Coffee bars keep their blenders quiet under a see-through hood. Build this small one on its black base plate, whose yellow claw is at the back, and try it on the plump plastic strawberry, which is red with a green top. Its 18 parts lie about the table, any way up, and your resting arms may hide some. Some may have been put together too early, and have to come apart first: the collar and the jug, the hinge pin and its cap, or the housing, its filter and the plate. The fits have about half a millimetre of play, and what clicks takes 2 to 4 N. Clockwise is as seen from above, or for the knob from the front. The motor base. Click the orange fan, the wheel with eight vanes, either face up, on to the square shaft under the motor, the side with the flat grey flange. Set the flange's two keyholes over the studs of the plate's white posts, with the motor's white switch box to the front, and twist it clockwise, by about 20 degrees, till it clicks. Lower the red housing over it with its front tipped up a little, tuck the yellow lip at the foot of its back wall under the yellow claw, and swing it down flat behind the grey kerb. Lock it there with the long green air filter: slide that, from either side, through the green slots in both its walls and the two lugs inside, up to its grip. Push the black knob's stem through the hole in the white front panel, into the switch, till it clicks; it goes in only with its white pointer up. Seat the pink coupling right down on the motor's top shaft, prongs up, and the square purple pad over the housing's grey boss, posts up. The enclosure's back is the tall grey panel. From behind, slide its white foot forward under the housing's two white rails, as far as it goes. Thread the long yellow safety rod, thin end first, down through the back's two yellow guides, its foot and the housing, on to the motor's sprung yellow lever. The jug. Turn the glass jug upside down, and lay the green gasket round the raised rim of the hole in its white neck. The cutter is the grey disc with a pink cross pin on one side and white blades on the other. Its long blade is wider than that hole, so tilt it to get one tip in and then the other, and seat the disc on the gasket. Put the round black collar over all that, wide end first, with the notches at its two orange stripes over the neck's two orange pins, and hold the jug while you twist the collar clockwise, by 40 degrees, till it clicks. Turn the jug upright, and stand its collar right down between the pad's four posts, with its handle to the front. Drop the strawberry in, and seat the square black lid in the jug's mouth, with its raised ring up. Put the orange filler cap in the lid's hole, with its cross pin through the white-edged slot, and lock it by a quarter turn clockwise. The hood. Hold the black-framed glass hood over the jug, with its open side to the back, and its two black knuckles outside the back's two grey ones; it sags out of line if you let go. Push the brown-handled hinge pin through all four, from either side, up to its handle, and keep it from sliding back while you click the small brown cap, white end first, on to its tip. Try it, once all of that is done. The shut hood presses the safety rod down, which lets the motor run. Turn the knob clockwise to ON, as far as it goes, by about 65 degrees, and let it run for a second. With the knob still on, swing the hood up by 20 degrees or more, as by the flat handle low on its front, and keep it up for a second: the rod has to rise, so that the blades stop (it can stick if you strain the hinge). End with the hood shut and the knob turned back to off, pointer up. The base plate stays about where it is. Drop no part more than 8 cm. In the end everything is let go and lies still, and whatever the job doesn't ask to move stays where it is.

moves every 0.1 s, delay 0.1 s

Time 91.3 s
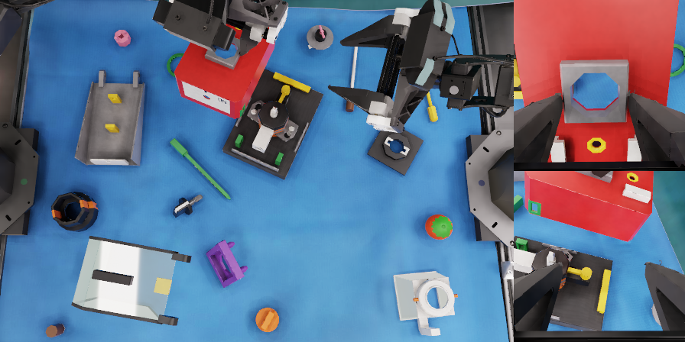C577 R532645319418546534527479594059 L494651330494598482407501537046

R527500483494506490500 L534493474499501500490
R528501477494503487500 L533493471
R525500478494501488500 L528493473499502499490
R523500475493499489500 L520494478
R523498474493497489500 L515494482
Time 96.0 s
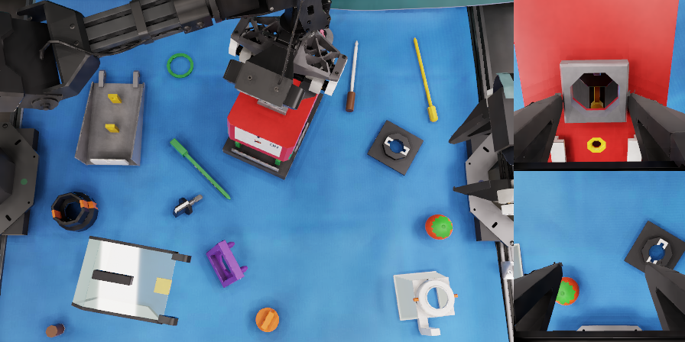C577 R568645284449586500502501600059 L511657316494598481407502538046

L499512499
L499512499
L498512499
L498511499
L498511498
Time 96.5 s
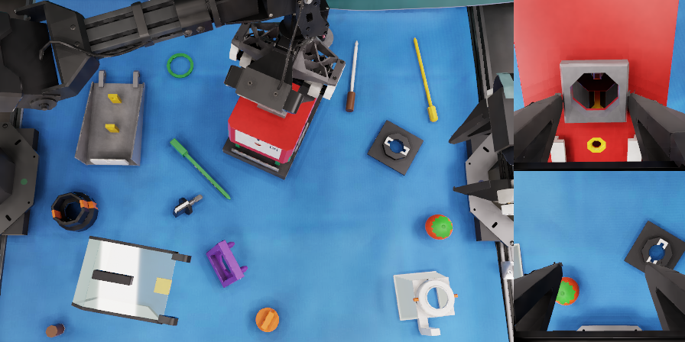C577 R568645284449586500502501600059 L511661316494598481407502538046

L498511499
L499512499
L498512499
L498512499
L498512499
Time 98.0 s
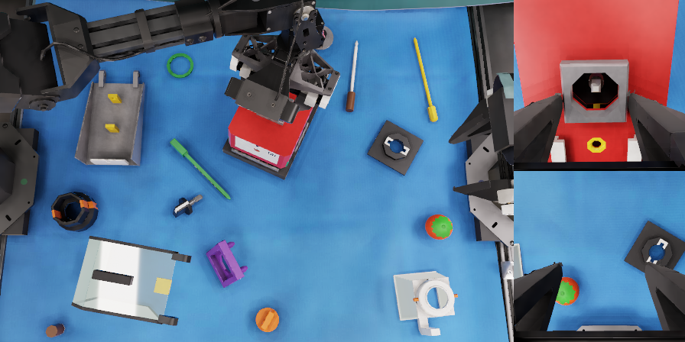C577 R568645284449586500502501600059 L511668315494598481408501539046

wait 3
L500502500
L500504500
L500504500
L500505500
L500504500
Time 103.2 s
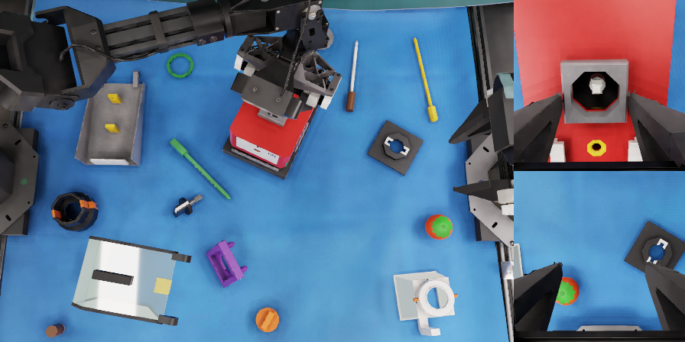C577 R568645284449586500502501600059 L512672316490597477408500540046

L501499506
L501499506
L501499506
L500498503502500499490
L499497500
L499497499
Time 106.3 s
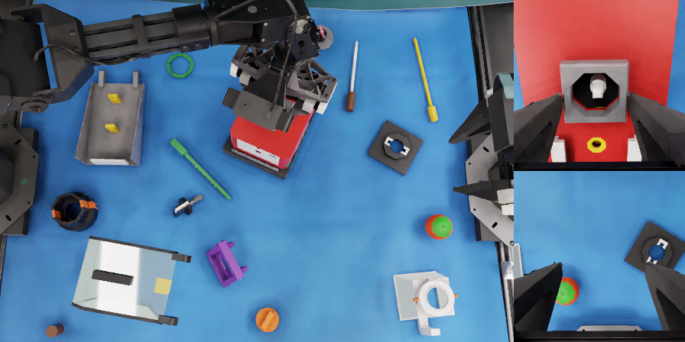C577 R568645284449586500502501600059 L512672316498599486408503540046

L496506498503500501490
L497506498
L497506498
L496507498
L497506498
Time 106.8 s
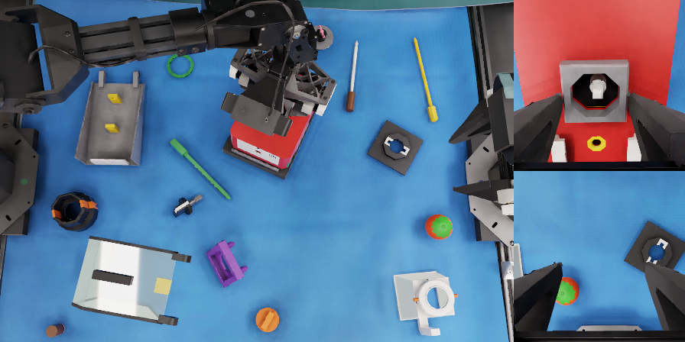C577 R568645284449586500502501600059 L512673316499599488408503540046

L496506498
L496507498
L497506498
L497506498503500501490
L497507498505500500490
L497506498505500500490
L497506499503500501490
L497506498
L497506499
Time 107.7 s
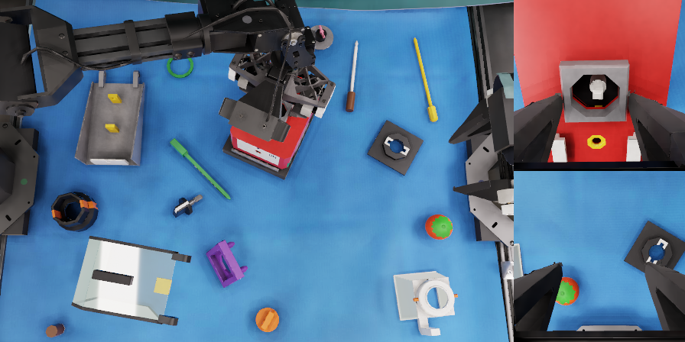C577 R568645284449586500502501600059 L512673316500600492408503540046

L497506499
L497506499
L497507499
L497507499
L497506498
L497506498503500501490
L497506498505500500490
L497507498505500500490
L497507498503500501490
L497507498
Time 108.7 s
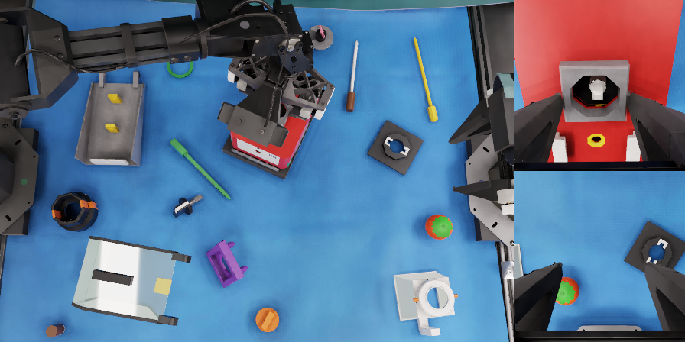C577 R568645284449586500502501600059 L512673316502600496408503540046

L497507498
L497506498
L497507498
L497507498
L497507498
L497505498
L496504499
L495503500
L494502500
L493502501
L492502501
L493502501
L493503501
L493502501
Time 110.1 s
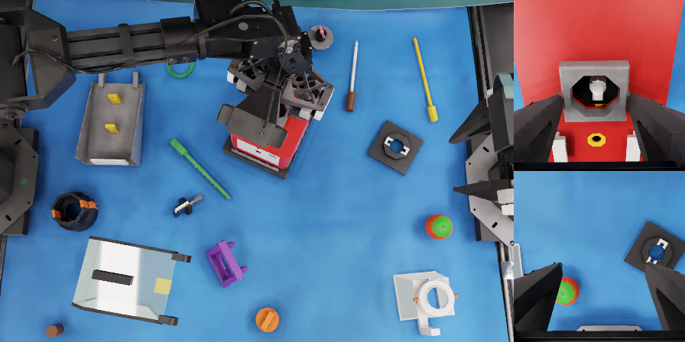C577 R568645284449586500502501600059 L512673316503600497408504540046

L493502501
L493502501
L493502501
L493503501
L493502501
L493503501
L492501501
L492499502
L492498502
L492497502
L491497502
L490497503
L490497502
L491497502
L491497502
L491497503
L491497502
L491497503
L491497503
L491497502
L492498502500499503514
L492499501500499503512
L493500501500499502511
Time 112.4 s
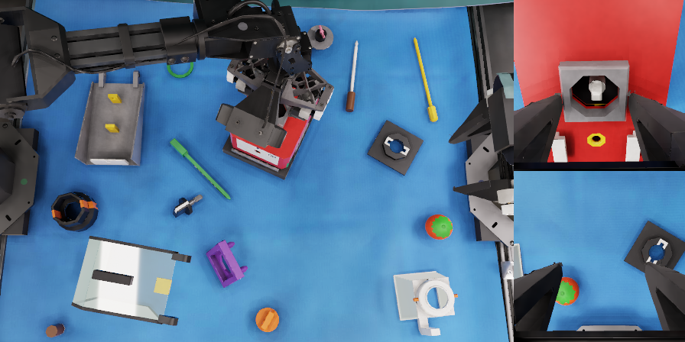C577 R568645284449586500502501600059 L511673316502600497408503540051

L498501499
L499501499
L498500498
L498500498
L498500498
L498500499
L497500499
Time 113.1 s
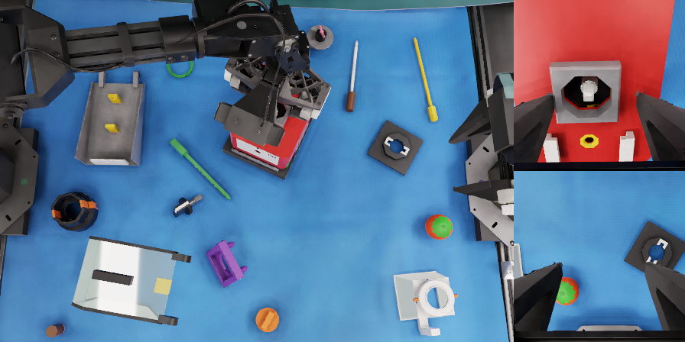C577 R568645284449586500502501600059 L510673316501600497408502540058

L496500500
L496501500
L496501501
L496500501
L497500501
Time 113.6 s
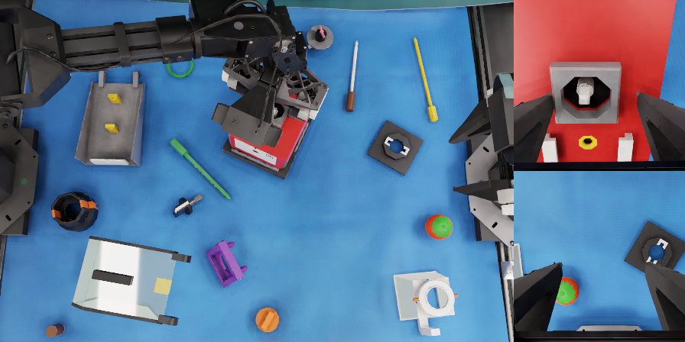C577 R568645284449586500502501600059 L510673316501600497408503539059

L497499501
L497500501
L497500501
L497500501
L497500501
L497500501
L497500501
L499500500501500501500
L501500498503500501500
L503501496504500500500
L505501494504500500500
L505501495
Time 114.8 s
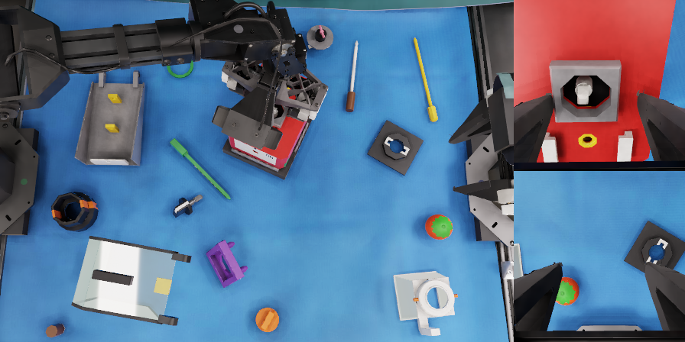C577 R568645284449586500502501600059 L509674317501600500408501538059

L504500494
L504500494
L504500494
L504500495
L504500495
L504501495
L503502496
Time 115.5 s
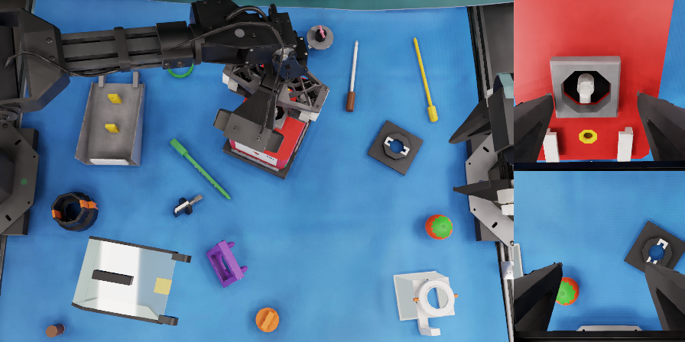C577 R568645284449586500502501600059 L510673317501600502408501538059

L502502497
L501501497
hold
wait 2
L500481500
L500461500499499499500
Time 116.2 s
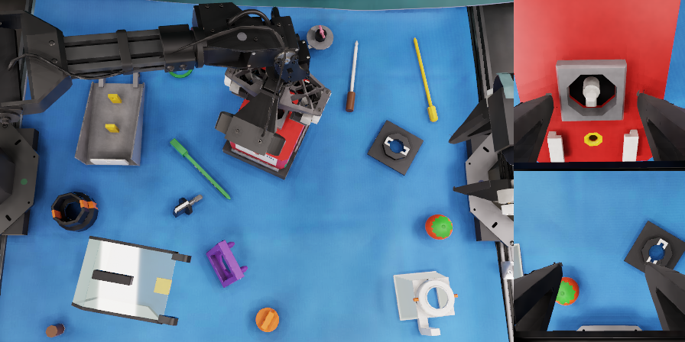C577 R568645284449586500502501600059 L510673316501600502408500539059

L492465499498491498500
L485477499496484497500
L478490499495480496500
L475501501495478497500
L472507502495477497500
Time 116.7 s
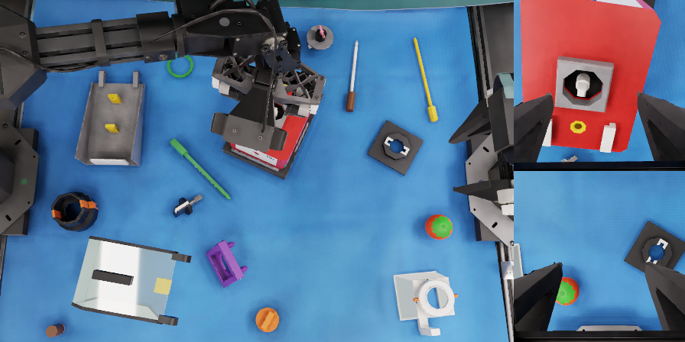C577 R568645284449586500502501600059 L506665313503600497402503522059

L472509502494477497500
L471509500494478497471
L470510499495477498471
L469510498495477499483
L468511498494477499500
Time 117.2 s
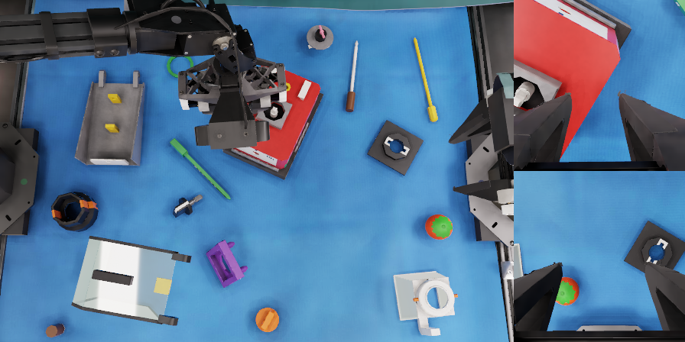C577 R568645284449586500502501600059 L495670312508599491401506487032

L467512498495477499500
L466513498495477499500
L466514496495477499500
L466515496495477500500
L477510499497485500500
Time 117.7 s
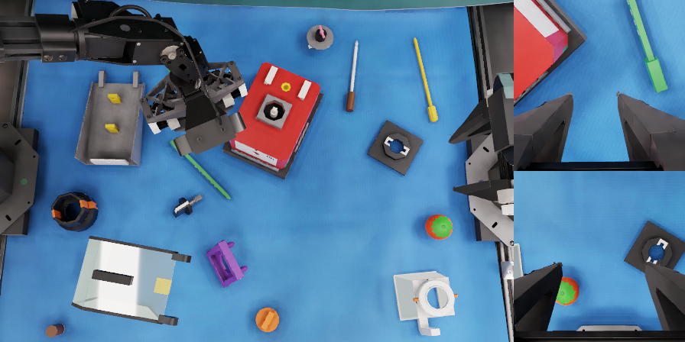C577 R568645284449586500502501600059 L482676309513598487411505454031

L479510499497487501500
L478510499497487501500
L478510499497487500500
L481509499498489500500
L484508500498490501500
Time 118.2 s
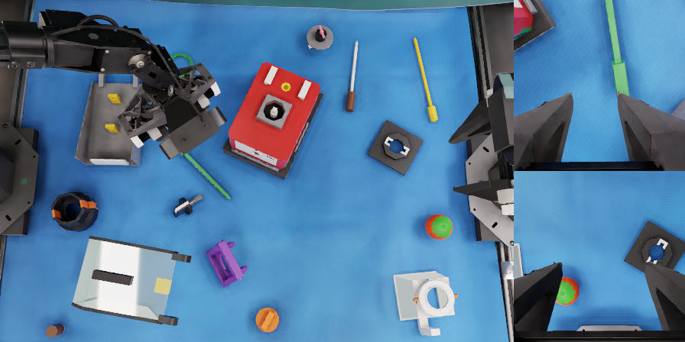C577 R568645284449586500502501600059 L474679307515598486422503438031

L486507500498492501500
L487507501499493501500
L488507501499493501500
L488507501499494501500
L487507501498494501500
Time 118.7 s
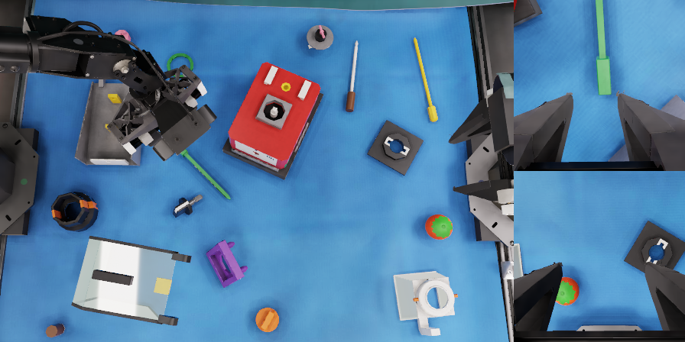C577 R568645284449586500502501600059 L470680306516598486428502431031

L490506502499495501500
L493504502499496501500
L494504502
L494504502
L494504502
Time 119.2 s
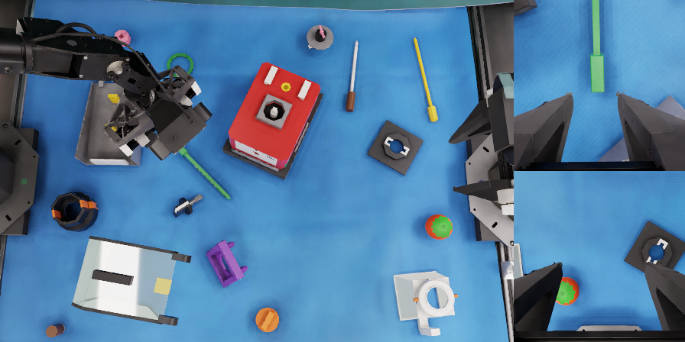C577 R568645284449586500502501600059 L468681306517597486431502428031

L495504502
L496503502
L498502501
hold
hold
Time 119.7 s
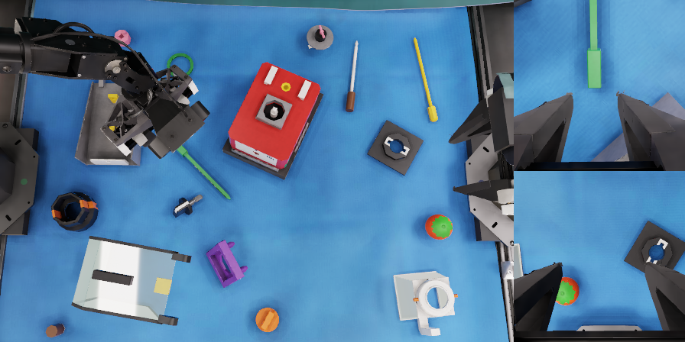C577 R568645284449586500502501600059 L467682307517598486432501427031

hold
L501511499
L503520498
L504524497
L502516496
L501514496
L502514495
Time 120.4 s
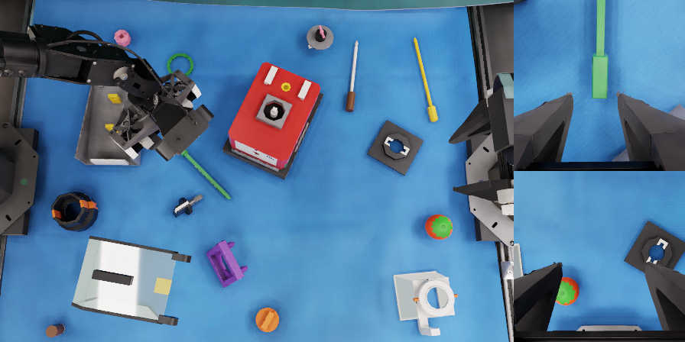C577 R568645284449586500502501600059 L468688307517597486434501425031

L502514494
L501512493
L501509494
L500508495
L501509495
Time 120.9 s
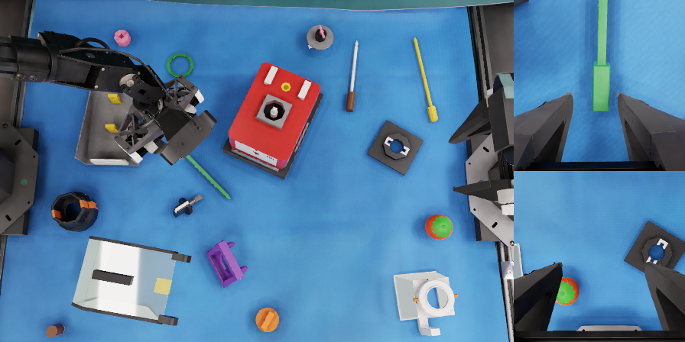C577 R568645284449586500502501600059 L469692307517597486434501425031

L501510494
L501510494
L501507494
L500504495
L499503496
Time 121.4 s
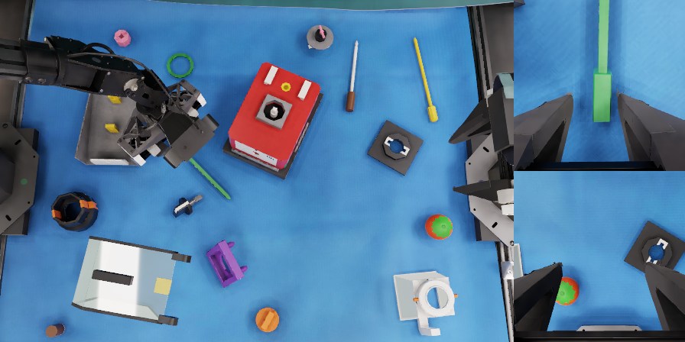C577 R568645284449586500502501600059 L469694306517597486434501425031

L499502495
L499502495
L500502496
L500502497
L500502498
hold
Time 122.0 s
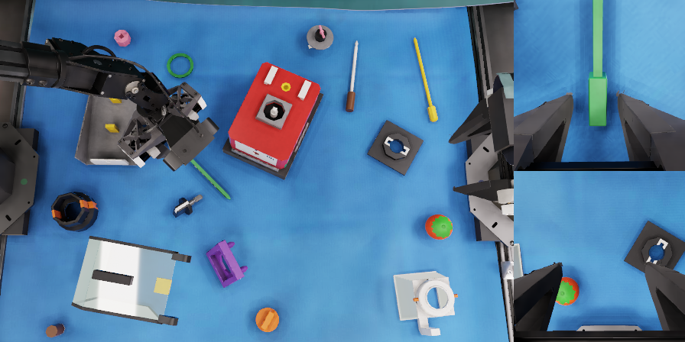C577 R568645284449586500502501600059 L469695305517598486433501426031

hold
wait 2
L500500500501500500469
L500500500501500500469
L500499500500500500484
L499499500500500500489
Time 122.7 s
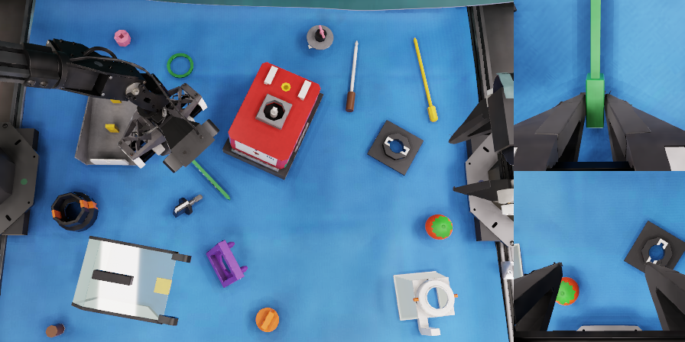C577 R568645284449586500502501600059 L469695305517598486432501427011

L500499500500500500489
L500499500500500500489
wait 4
L498485500
L496470500
L487456501500498499490
L479448502500496498490
L469449503500494498490
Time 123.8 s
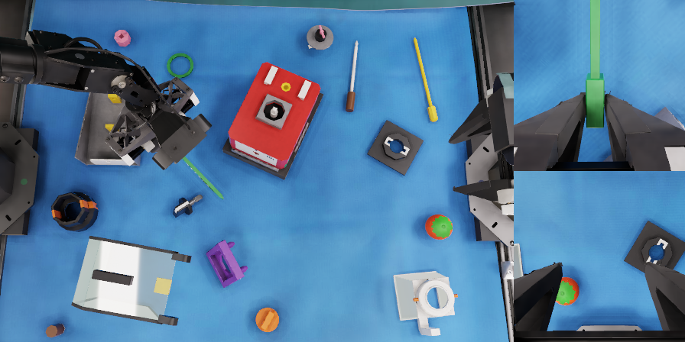C577 R568645284449586500502501600059 L466685304516598486432500426011

L462453505500493499490
L474480517499488500490
L488504528498484500490
L500523534498483500490
L506527530498486500490
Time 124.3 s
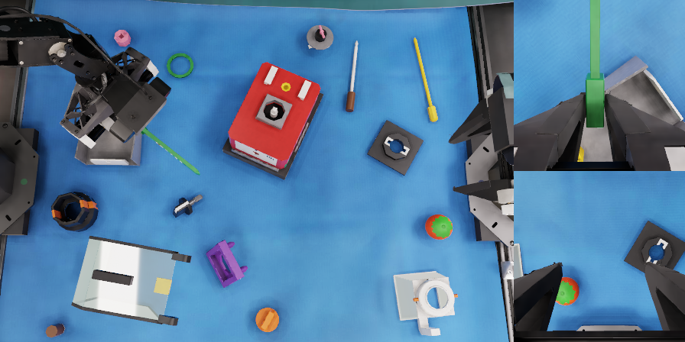C577 R568645284449586500502501600059 L455673310519597487444500417011

L508526524498490500490
L506523519499492500490
L505519517500493499490
L504515515500494499490
L502513512500495500490
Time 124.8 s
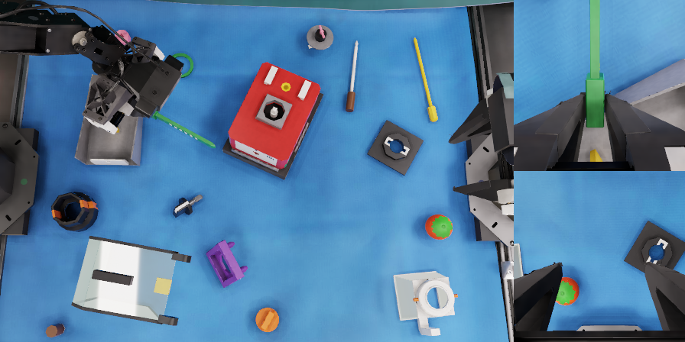C577 R568645284449586500502501600059 L458683318521597489456499410011

L501510510500496500490
L501508509
L501508509500497500490
L501508509500497500490
L501508509500497500490
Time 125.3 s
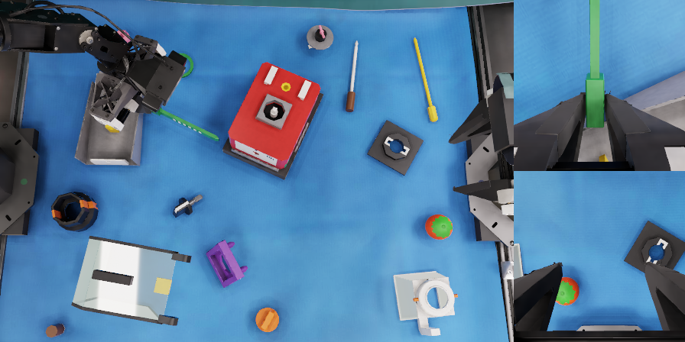C577 R568645284449586500502501600059 L458686321521597490460499408011

L501507509
L501505507
L501503506
L501501505
L501501505
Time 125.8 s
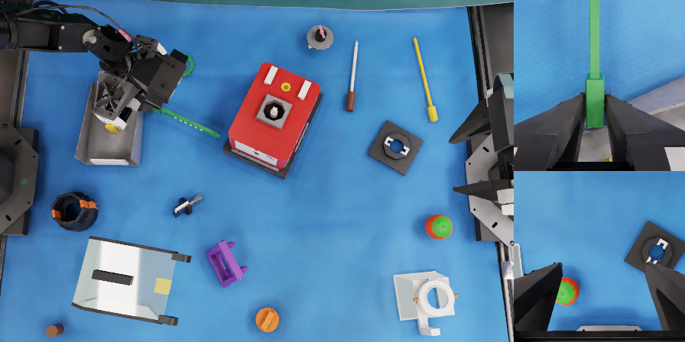C577 R568645284449586500502501600059 L458688322521597490461499408011

L501501505
L501501505
L501500504
L502500502
L502500501
L502499501
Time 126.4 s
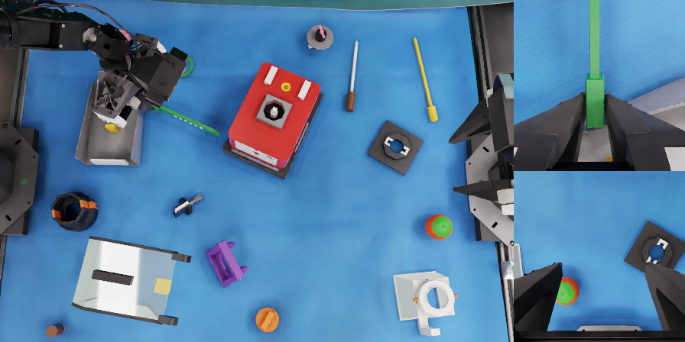C577 R568645284449586500502501600059 L458689323521597490462499407011

hold
hold
L503500499
L506500499
L508500497
L507499497
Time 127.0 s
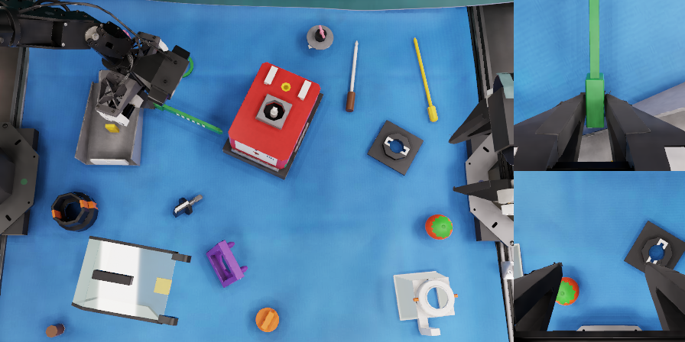C577 R568645284449586500502501600059 L459689324522597490463499407011

L505500496
L502500497
L501500497
L501500497
L501500497
L501499497
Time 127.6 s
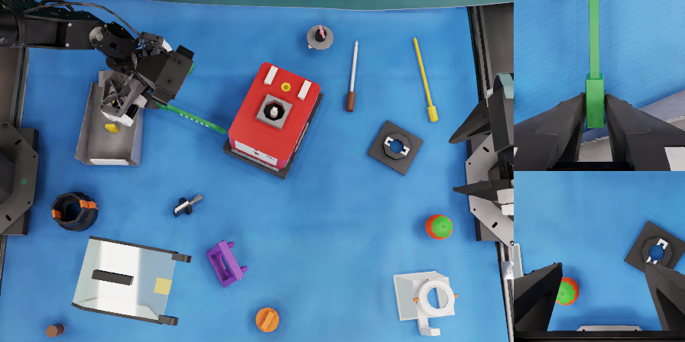C577 R568645284449586500502501600059 L460689323522597490463499407011

hold
hold
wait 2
L502500499
L502500498
L503501497
